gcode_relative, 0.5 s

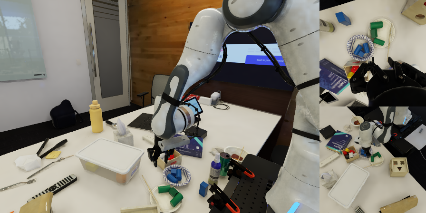R 482 67 131, 2 2 -100, 35 94 3, 56. Camera 92 549 642, 61 -72 -34, -76 -65 3

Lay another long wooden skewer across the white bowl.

G91 G1 X15.8 Y30.0 Z-18.2 A-0.2 B-0.1 C0.2 S55.7
